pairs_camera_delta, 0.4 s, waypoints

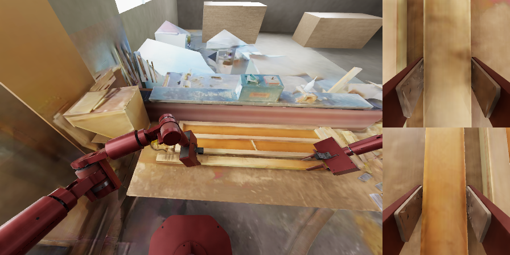R 558 176 625, -52 54 66, 5 -75 66, 40. L 34 156 644, 42 62 66, -6 74 -66, 40. Base. Camera 612, 1 -66 -75

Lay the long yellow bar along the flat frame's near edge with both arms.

R: position x=+0 y=-6 z=+2 rotation rx=+0.0 ry=+0.0 rz=+0.1 grip=+14 | L: position x=+0 y=-5 z=+4 rotation rx=+0.1 ry=-0.4 rz=-0.1 grip=+15 | base forward=+0 left=+0 turn_left=+0.0
